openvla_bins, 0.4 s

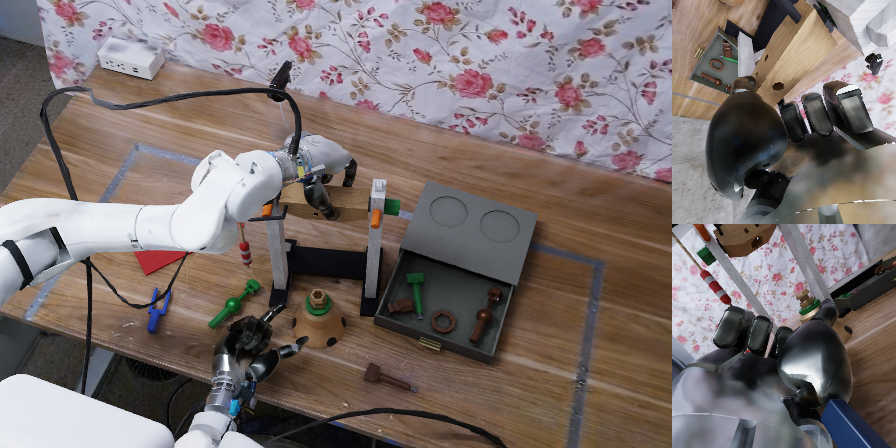R -82 179 1362, 84 -50 18, 50 61 -62, 77, tips -7 -128 242, -8 -221 242, 9 -149 145, 31 -152 138, 49 -153 126. L 3 -37 1249, 19 58 79, 27 -80 53, 41, tips -35 147 228, -35 200 226, -17 159 128, 3 162 122, 21 171 111. Camera 1311, 0 -56 -83

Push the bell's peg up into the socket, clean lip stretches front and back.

128 129 128 131 135 129 213 128 128 128 128 128 128 128 128 128 128 128 128 128 128 128 128 128 128 128 128 128 72 128 128 128 128 128 128 128 128 128 128 128 128 128 128 128
